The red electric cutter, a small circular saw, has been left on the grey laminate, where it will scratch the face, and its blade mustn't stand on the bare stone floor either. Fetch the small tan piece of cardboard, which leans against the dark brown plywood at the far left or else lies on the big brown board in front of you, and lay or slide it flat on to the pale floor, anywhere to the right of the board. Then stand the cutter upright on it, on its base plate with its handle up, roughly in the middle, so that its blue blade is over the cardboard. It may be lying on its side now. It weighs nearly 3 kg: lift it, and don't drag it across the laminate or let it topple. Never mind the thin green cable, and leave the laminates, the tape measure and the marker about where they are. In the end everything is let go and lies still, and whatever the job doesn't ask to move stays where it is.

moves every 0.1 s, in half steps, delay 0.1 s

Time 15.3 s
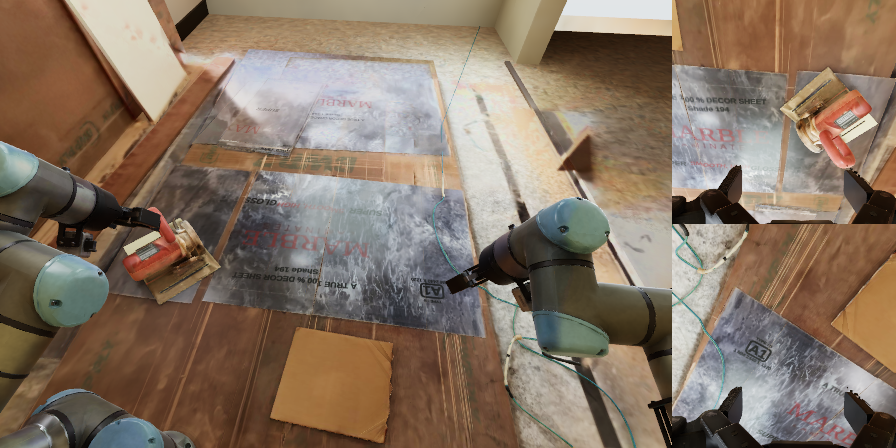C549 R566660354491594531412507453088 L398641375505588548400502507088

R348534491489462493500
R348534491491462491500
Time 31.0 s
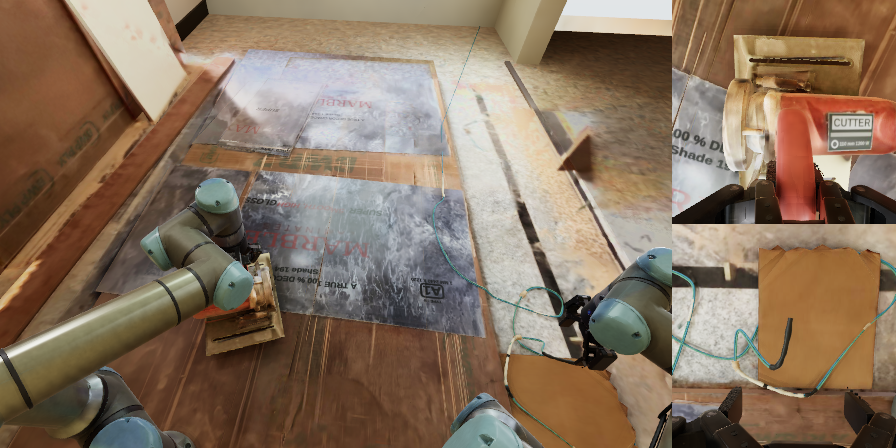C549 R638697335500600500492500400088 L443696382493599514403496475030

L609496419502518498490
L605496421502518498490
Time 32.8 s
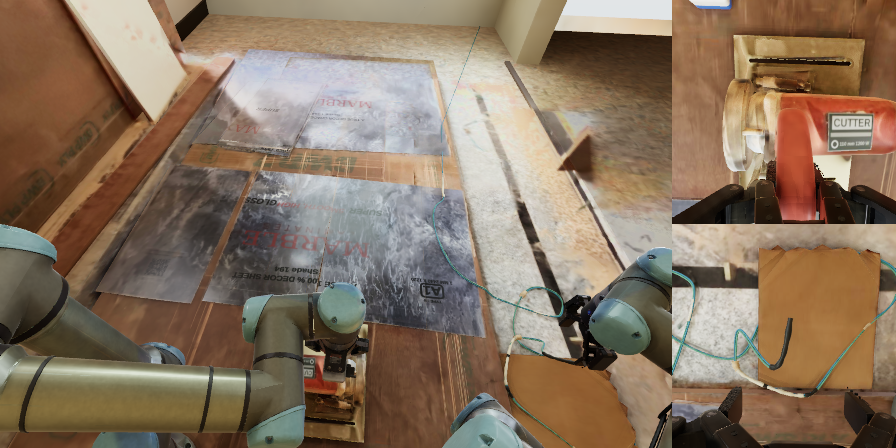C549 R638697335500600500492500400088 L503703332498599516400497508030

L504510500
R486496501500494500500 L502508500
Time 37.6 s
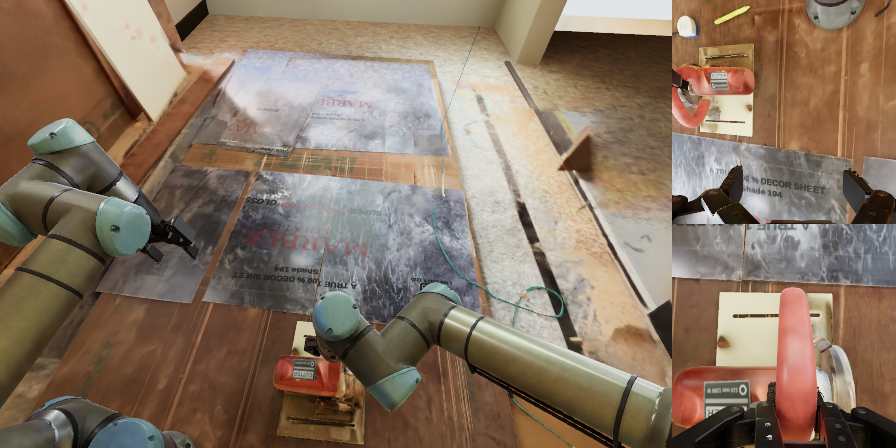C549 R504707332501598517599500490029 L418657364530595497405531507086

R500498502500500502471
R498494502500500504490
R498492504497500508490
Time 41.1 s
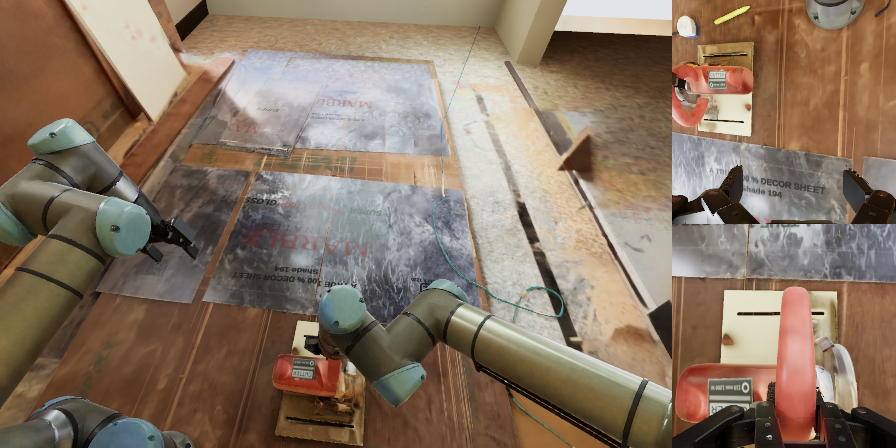C549 R503704331498599515599504490030 L418657364530595497405531507086

R496472506
R497470506
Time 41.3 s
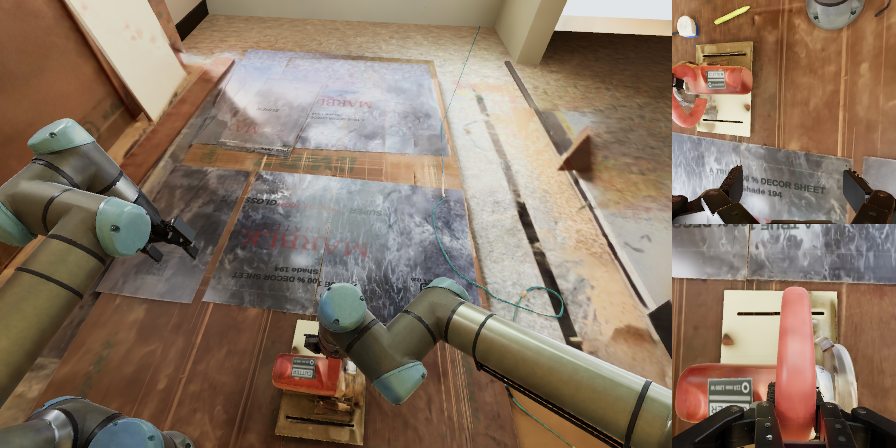C549 R503702331498599515599504490030 L418657364530595497405531507086

R498470504
R498472504
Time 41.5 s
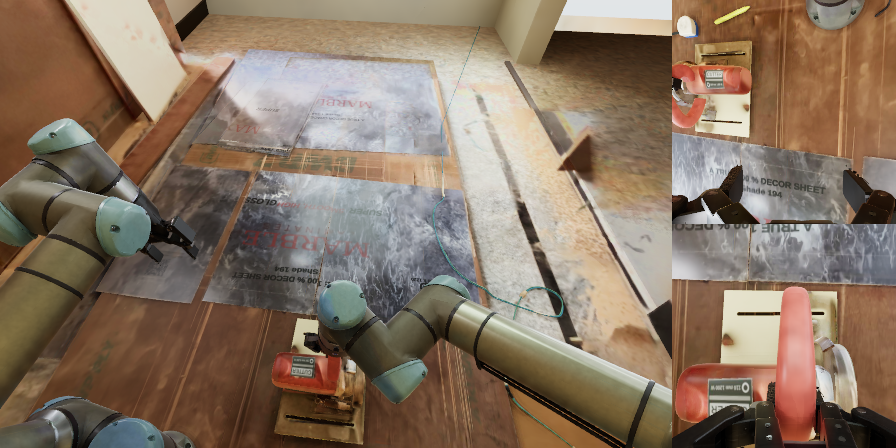C549 R503700331498599515599504490030 L418657364530595497405531507086

R496478504
R496482506
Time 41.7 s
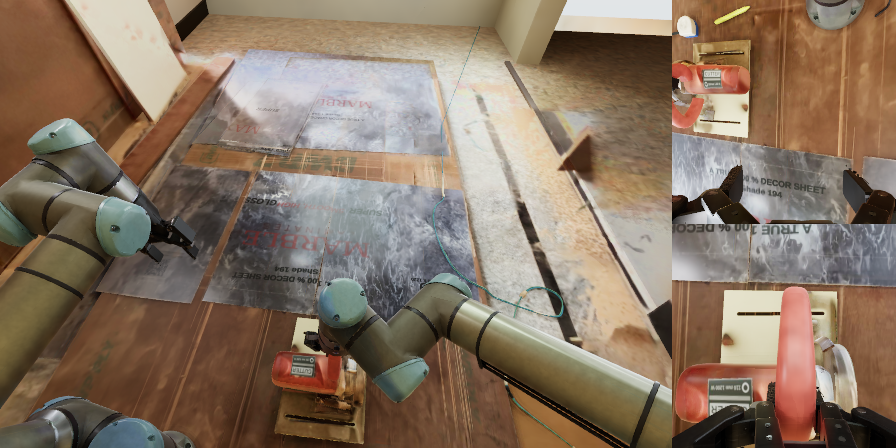C549 R503699332498599515599504490030 L418657364530595497405531507086

R498486504
R498488504
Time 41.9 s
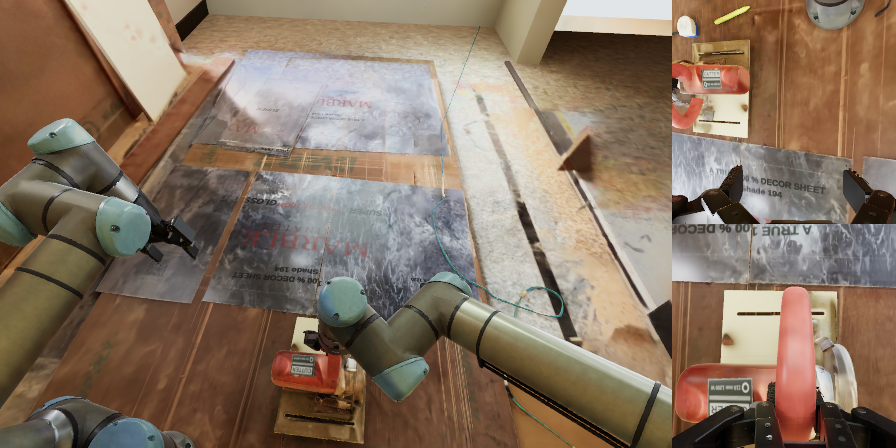C549 R503699332498599515599504490030 L418657364530595497405531507086

R498490504
R498490504
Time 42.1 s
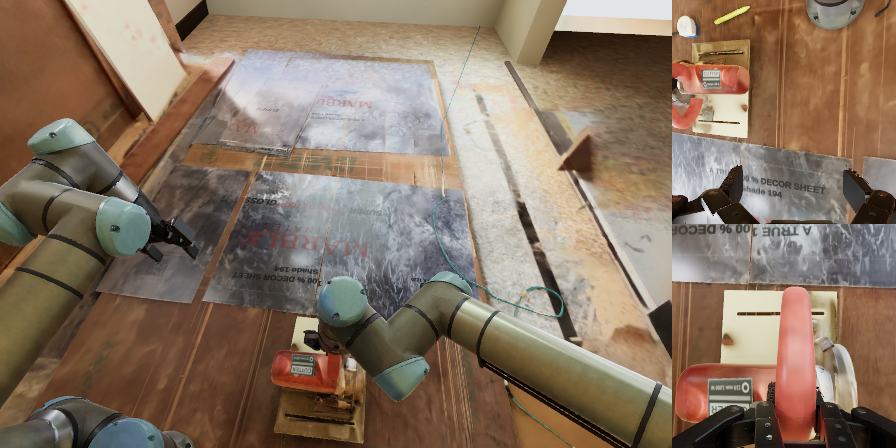C549 R504698331498599515599504488030 L418657364530595497405531507086

R498490504
R498490504
R498490504
R498490504
R498490504
R498490504
R498490504
R498490504
R496492504
R510490505504504502490
R526490506504508502490
R551490508504516502490
R563492509502522502490
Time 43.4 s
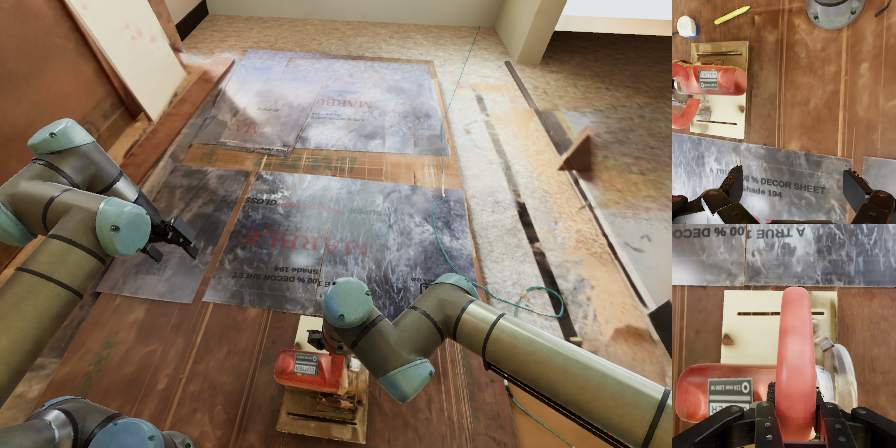C549 R508698332498599516599504485030 L418657364530595497405531507086

R588492509502530502490
R601492511502534502490
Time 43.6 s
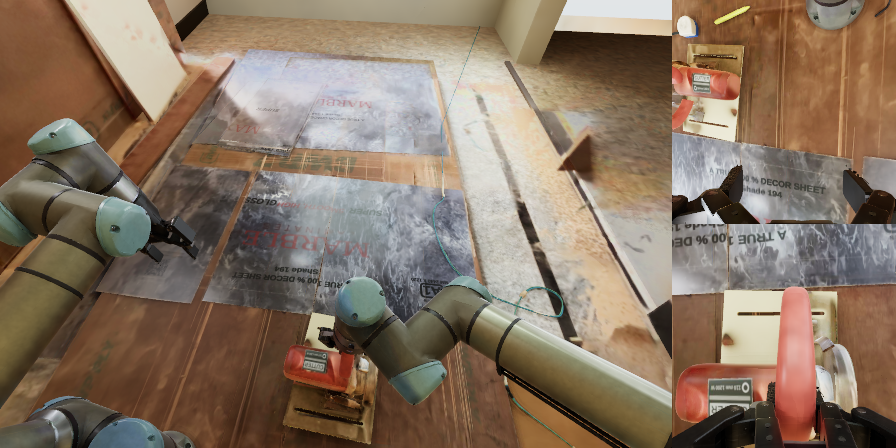C549 R515698332499599516597504477030 L418657364530595497405531507086

R617490512502538500490
R621490512502540500490
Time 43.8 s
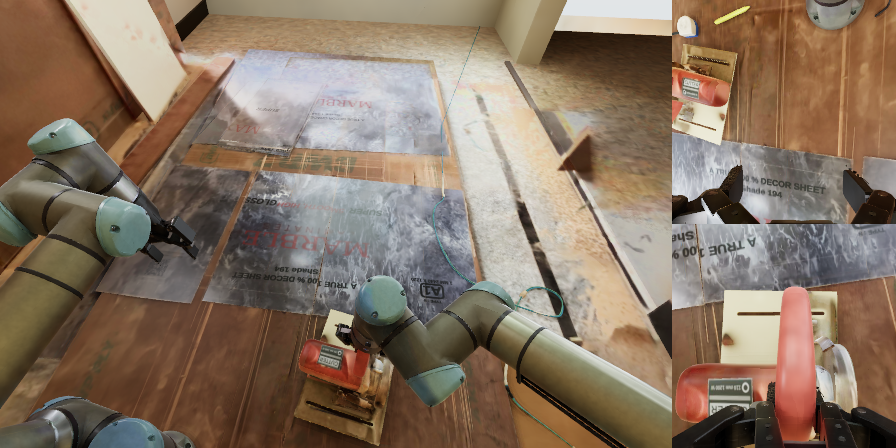C549 R525698333501599516594504466030 L418657364530595497405531507086

R625490513502540500490
R625492513502540502490
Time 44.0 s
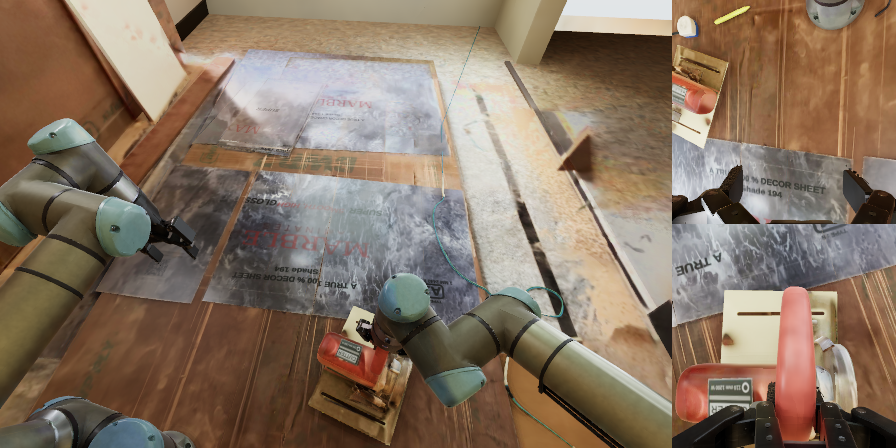C549 R540697334504599515587504451030 L418657364530595497405531507086

R623492512502540502490
R624494510502540500490
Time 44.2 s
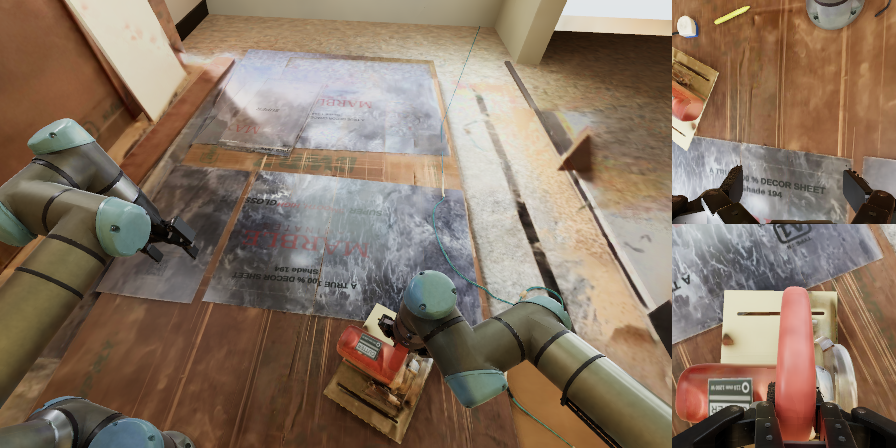C549 R548697335505599515582504443030 L418657364530595497405531507086

R624492510502540500490
R626492511502540500490
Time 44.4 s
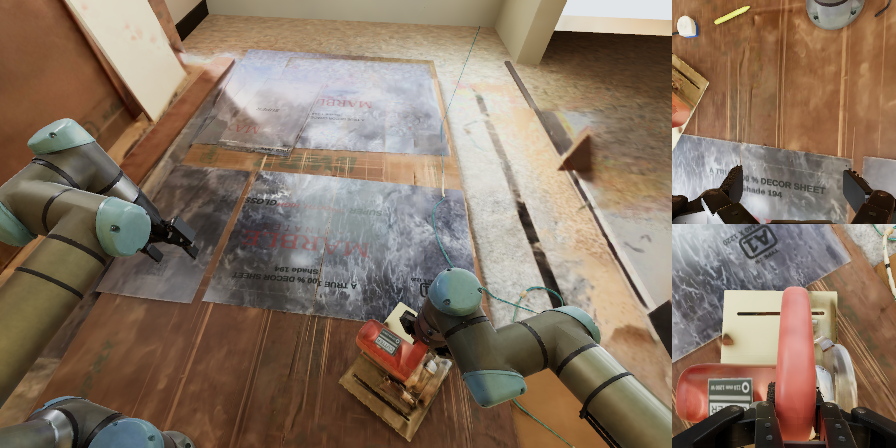C549 R559697335507599514574504433030 L418657364530595497405531507086

R627492513502542500490
R626494511502540500490
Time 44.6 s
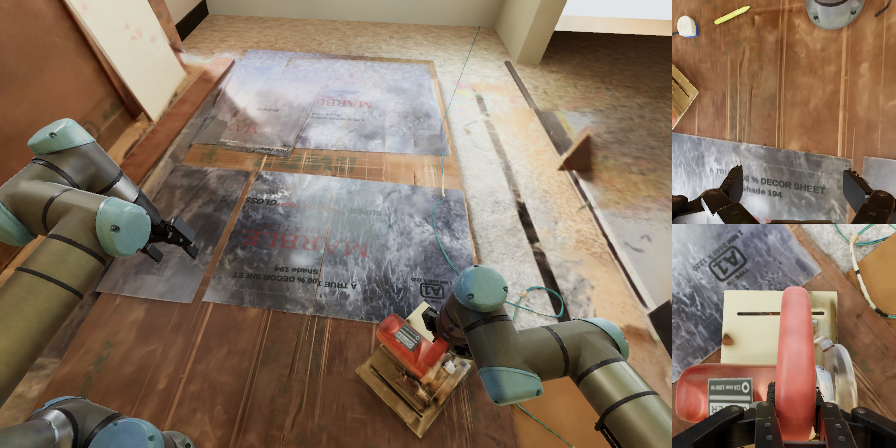C549 R574697336509599512562504422030 L418657364530595497405531507086

R626494511502540500490
R626494511502540500490
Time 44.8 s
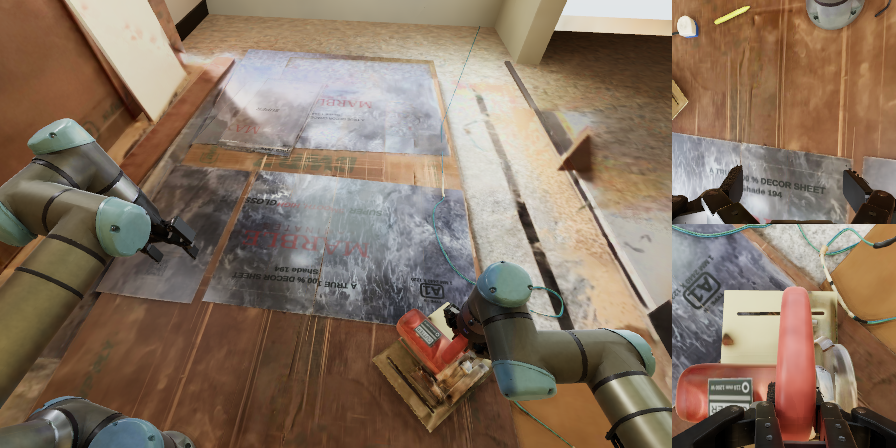C549 R583697337510599511555504416030 L418657364530595497405531507086

R628494509502540500490
R628496505502540500490
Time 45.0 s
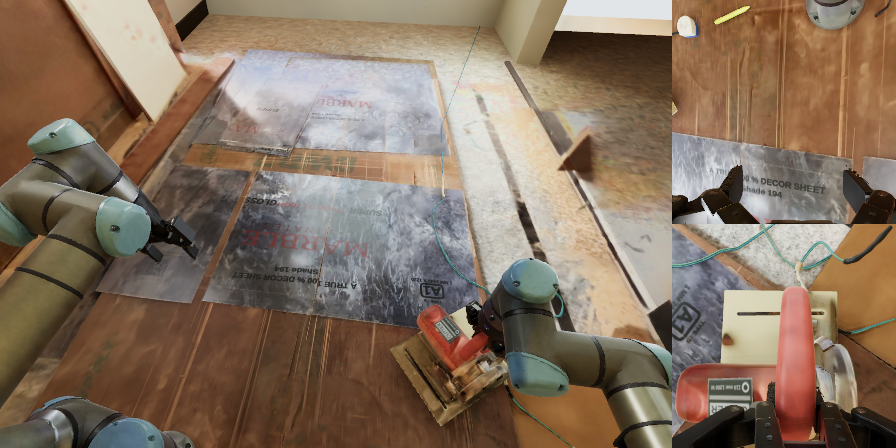C549 R597696338512599510540504409030 L418657364530595497405531507086

R631498495502540498490
R632500487502538498490
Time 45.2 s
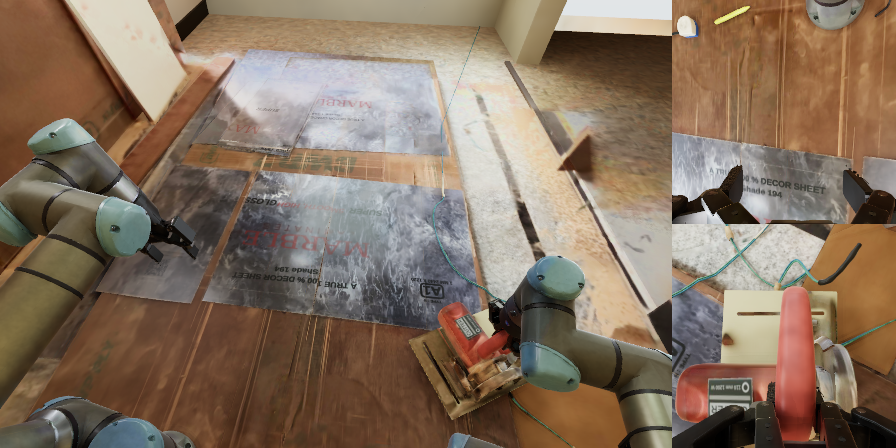C549 R606697337513599509531504405030 L418657364530595497405531507086

R629502475502534498490
R621502470502530498490
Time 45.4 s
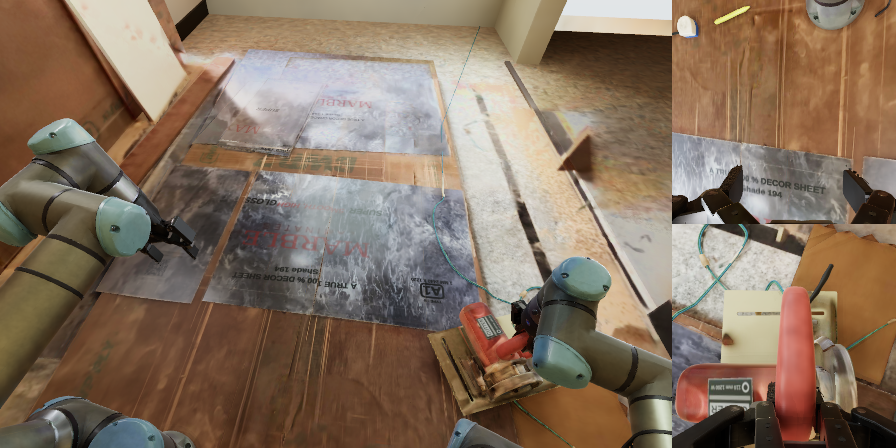C549 R620697334514599507518504402030 L418657364530595497405531507086

R612506459502526500490
R608508453502524498490
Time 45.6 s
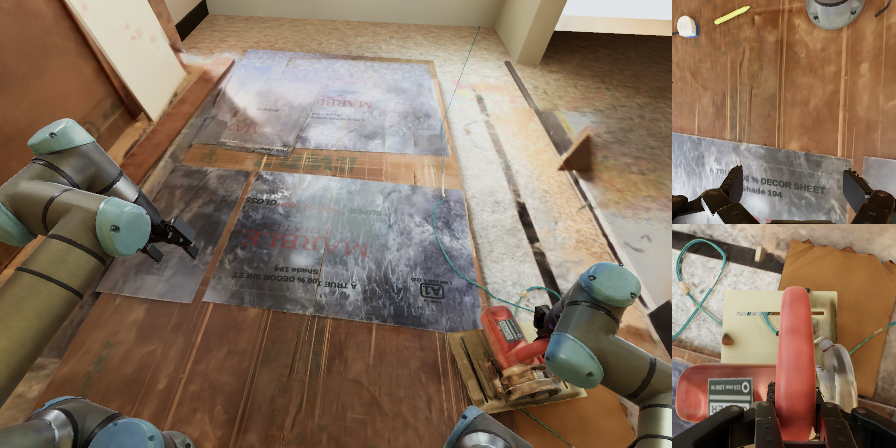C549 R628698332514599506512504401030 L418657364530595497405531507086

R607510445502522498490
R603510443500522498490
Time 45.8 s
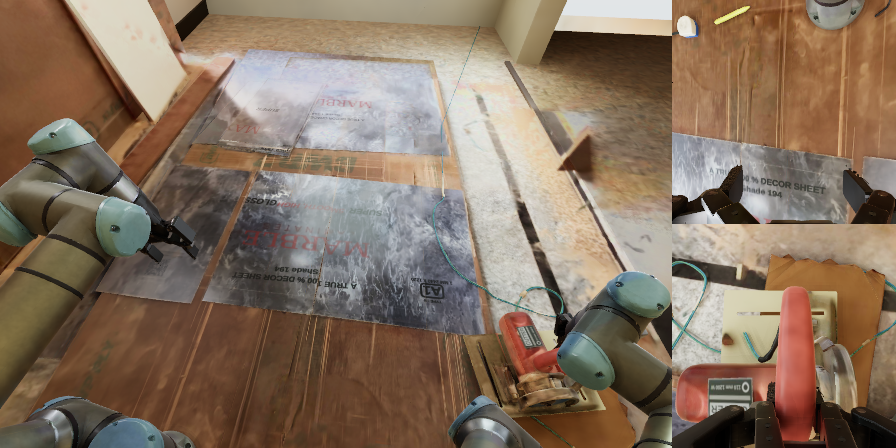C549 R637699327515599505504505400030 L418657364530595497405531507086

R597508446500518498490
R589508449500516498490
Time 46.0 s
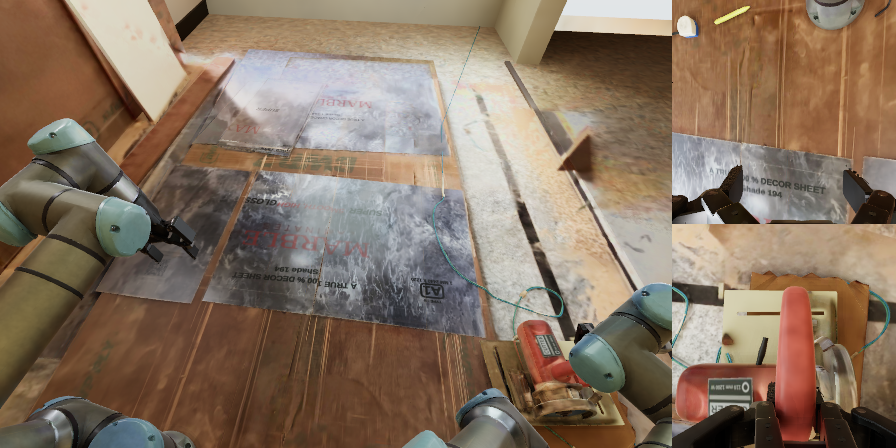C549 R646700321515599504498504400030 L418657364530595497405531507086

R572506460502512498490
R561504465502512498490
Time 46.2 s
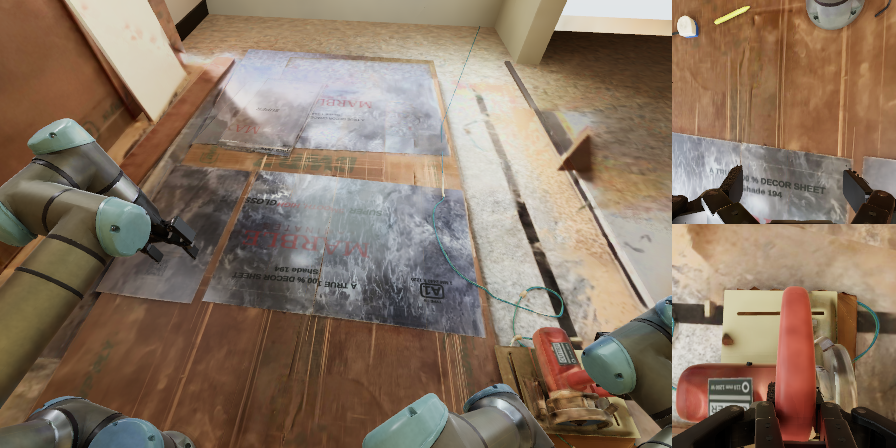C549 R653701317515599503493504400030 L418657364530595497405531507086

R540502479502508498490
R529500484
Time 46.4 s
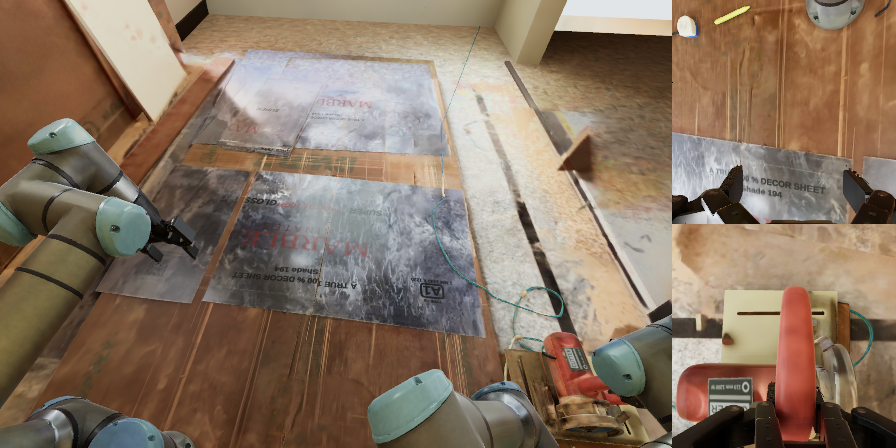C549 R657702314516599503490505401030 L418657364530595497405531507086

R514498495
R508496499
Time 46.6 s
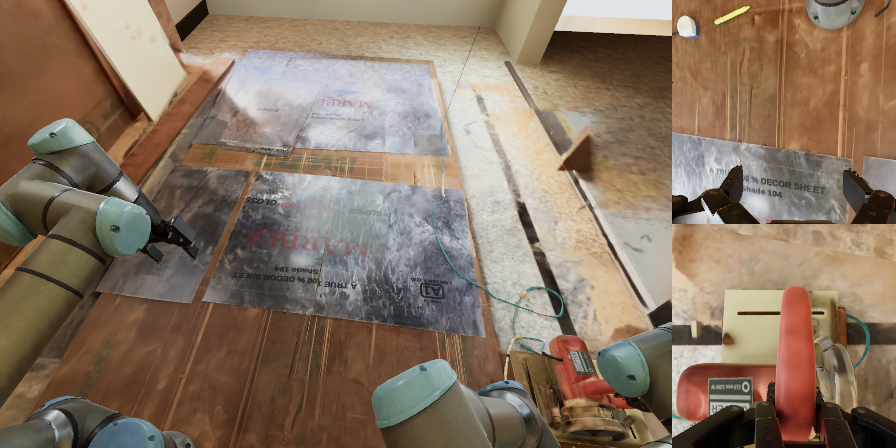C549 R659702313516599503490505401030 L418657364530595497405531507086

R504496502
R504496500
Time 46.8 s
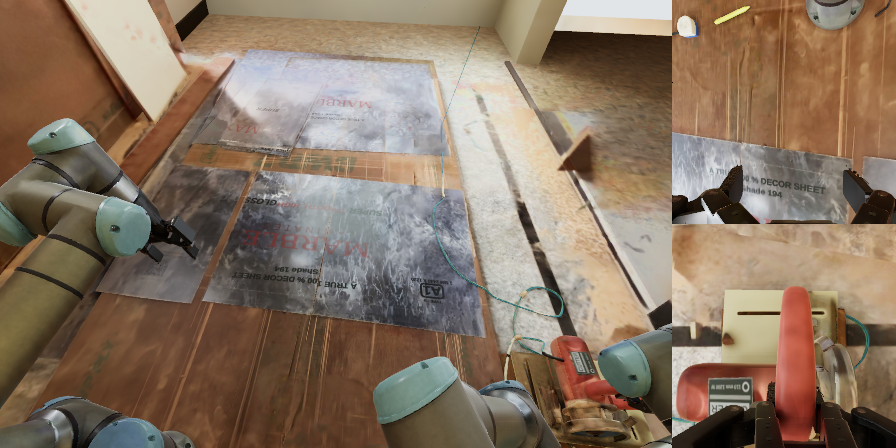C549 R659702313515599503490505401030 L418657364530595497405531507086

R504496500
R504496500
R504494502
R504494502
R504494502
R504494500
R504494500
R504494500
R504496502
R504496502
R504506500
R502516496
R502520496
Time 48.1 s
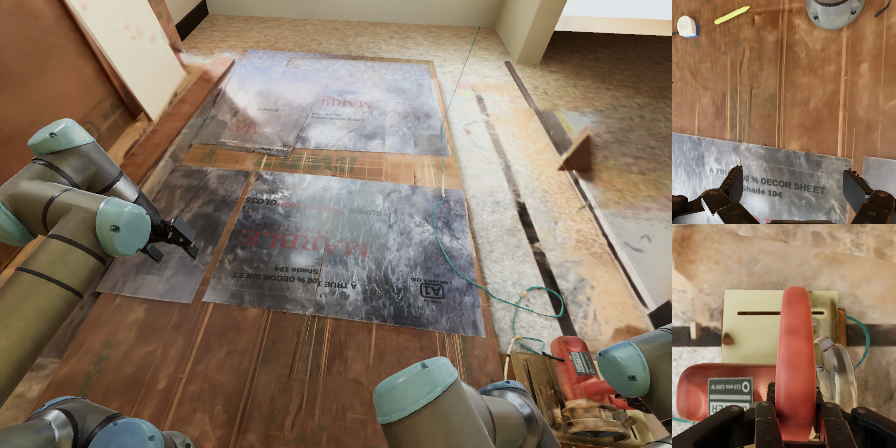C549 R659704313515599503490505401030 L418657364530595497405531507086

R502514498
R504508500
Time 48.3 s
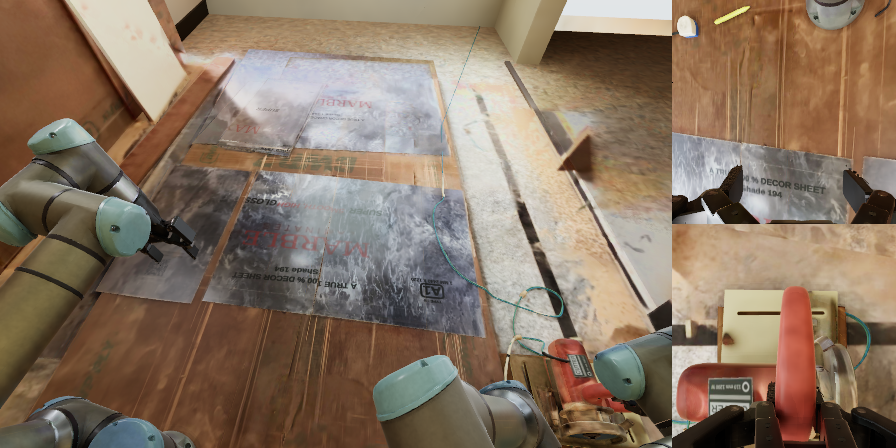C549 R658706313516599503490505401030 L418657364530595497405531507086

R504508500
R506506501
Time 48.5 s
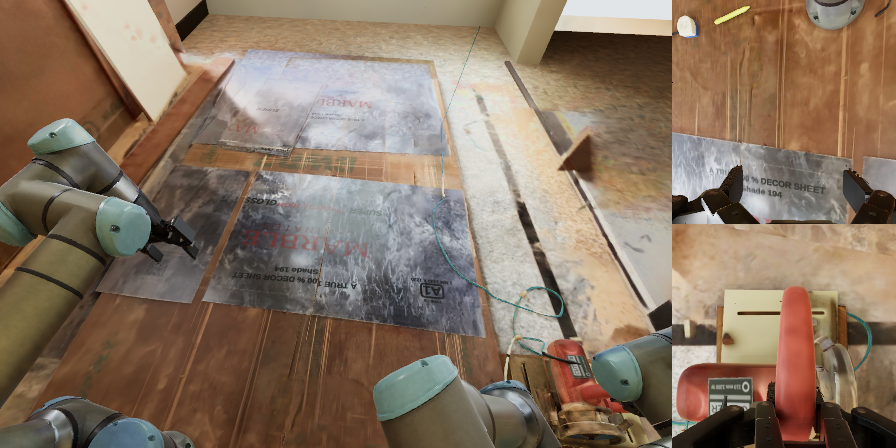C549 R658707313516599503490505401030 L418657364530595497405531507086

R504506502
R504504500500500498525
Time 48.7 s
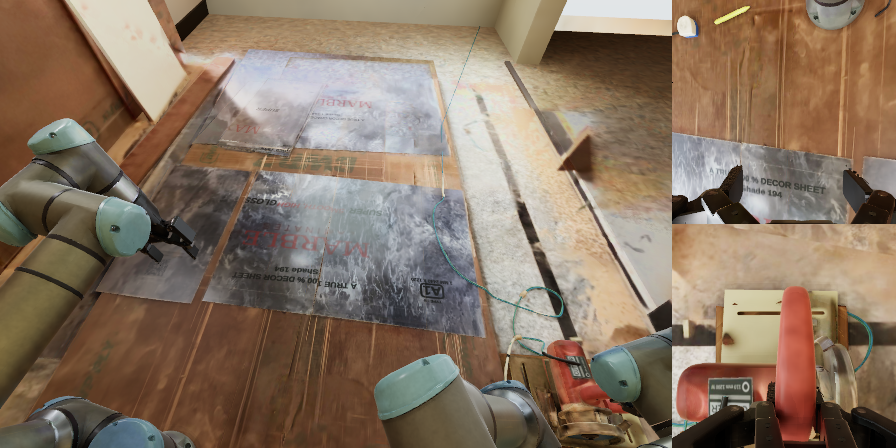C549 R658708313516599503490505401030 L418657364530595497405531507086

R504500500500500498525
R504496500500500498525
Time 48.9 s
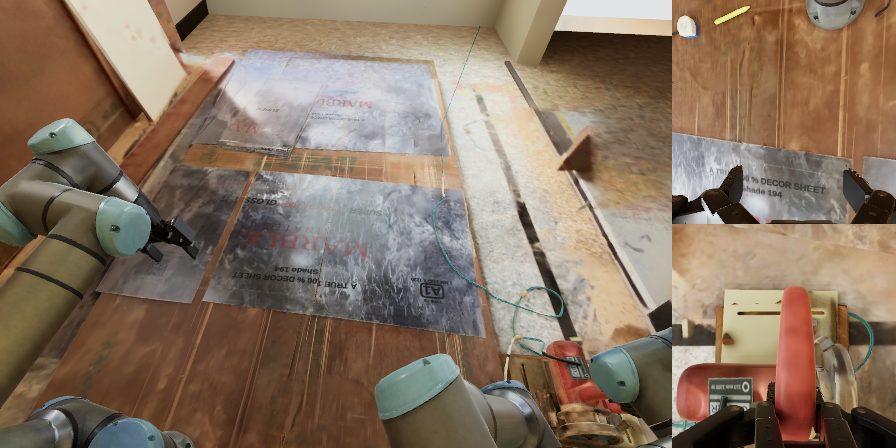C549 R659708313516599503490505401037 L418657364530595497405531507086

R500498500500500500517
R500500500500500500505
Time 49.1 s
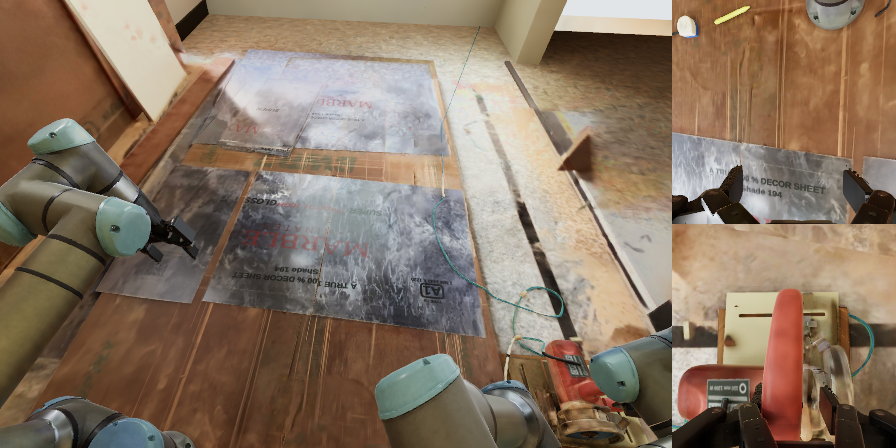C549 R659708313516599503490505401054 L418657364530595497405531507086

hold
hold
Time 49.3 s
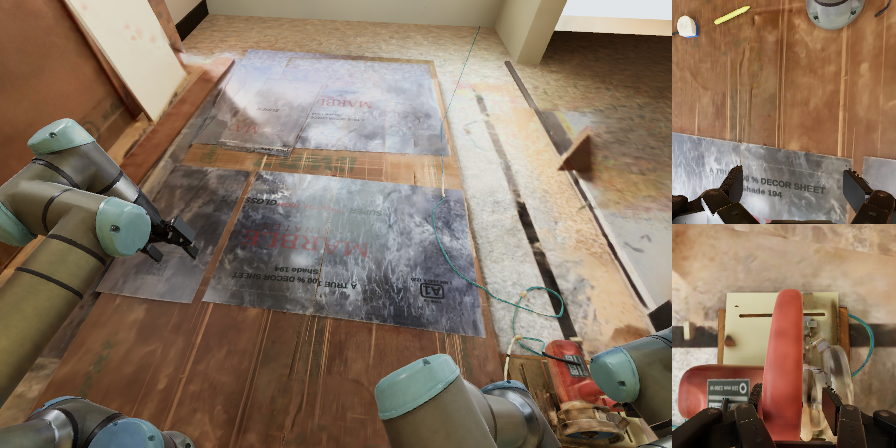C549 R659708313516599503490505401055 L418657364530595497405531507086

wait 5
R498486500500500500515
R496472500500500500515
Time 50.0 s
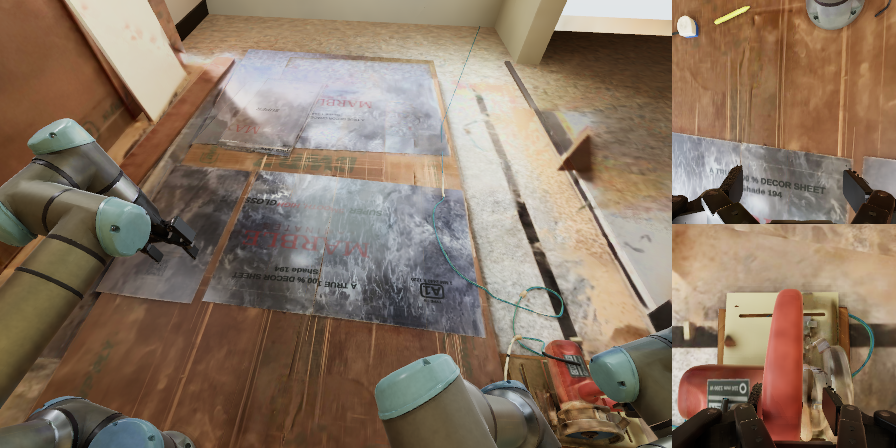C549 R659708313516599503490505401056 L418657364530595497405531507086

R492444497500500500515
R488430497
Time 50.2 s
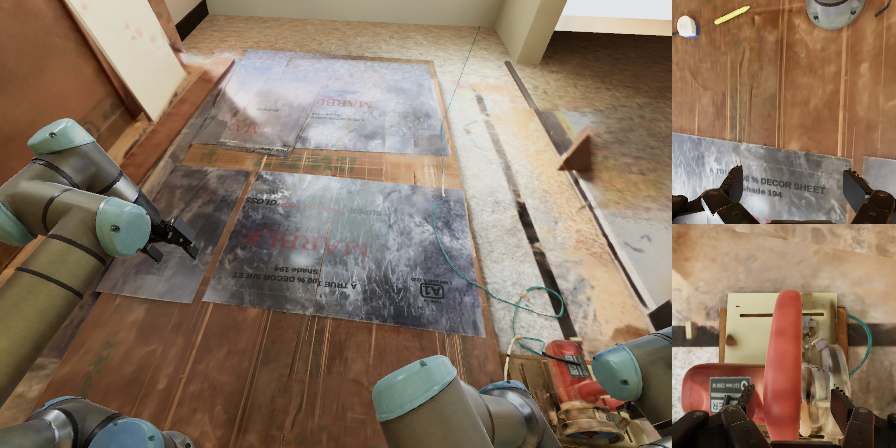C549 R658704313516599503490505401070 L418657364530595497405531507086

R488410497
R488402499
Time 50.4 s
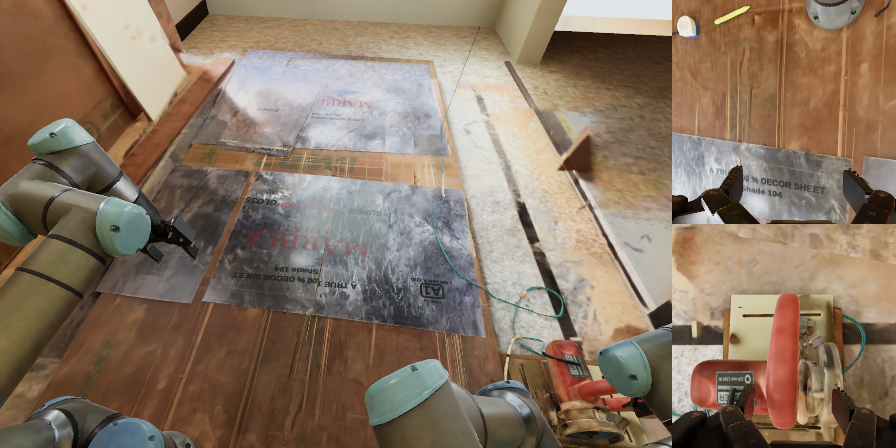C549 R657696312516599503490505401070 L418657364530595497405531507086

R490394499500500498511
R492392499500500498511
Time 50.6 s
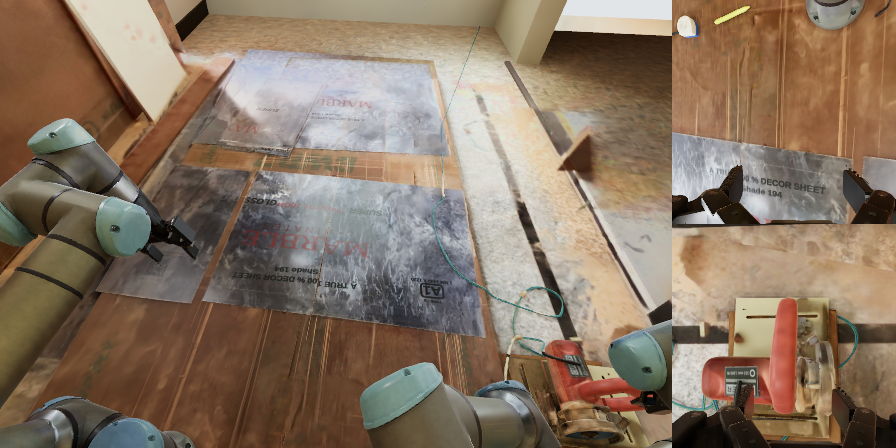C549 R656687312516599503490505401071 L418657364530595497405531507086

R496408498500500500515
R498426498500500500506
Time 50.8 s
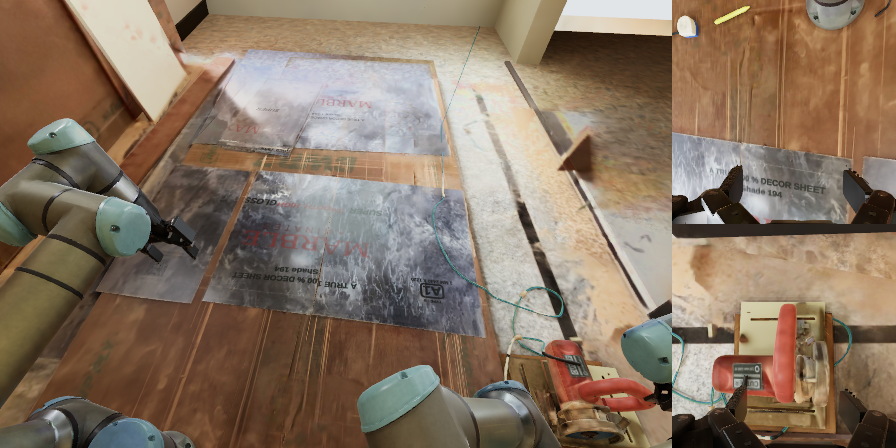C549 R655677312517599503490505401081 L418657364530595497405531507086

R498454498500500500507
R498468500
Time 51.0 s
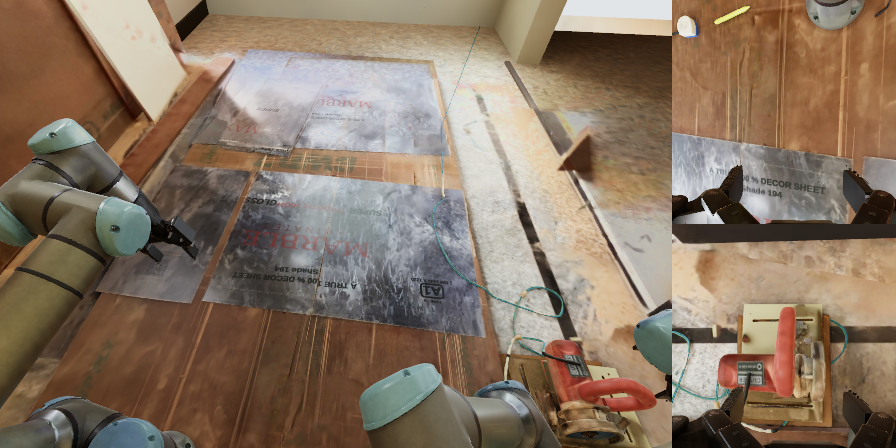C549 R655672312517599503490505401086 L418657364530595497405531507086

R500486500
R500494500
